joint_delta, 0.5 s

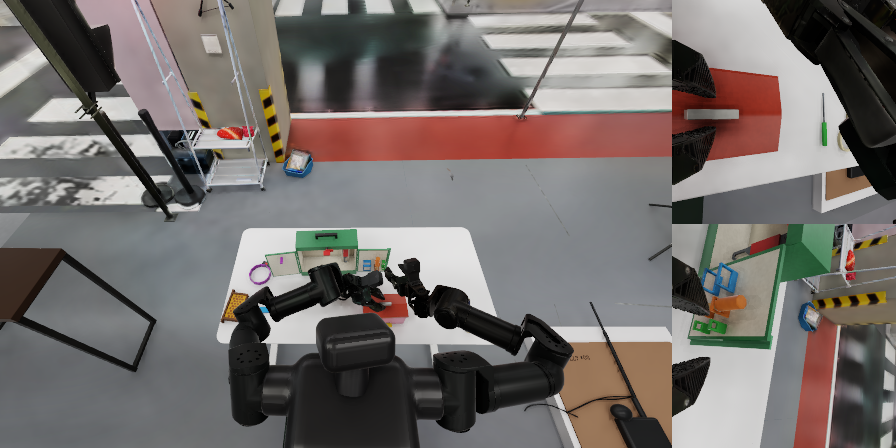R joints -41 -72 63 -132 -83 15 -45, 492 -183 204, 83 21 -52, 25 -97 1, 40. L joints -50 23 -65 -111 28 62 -31, 377 -138 120, 3 -66 -75, -100 -5 0, 28. Camera -114 14 1263, 62 3 -79, 2 -100 -2

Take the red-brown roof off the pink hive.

R500500500500500500500499 L504500499502499491501472
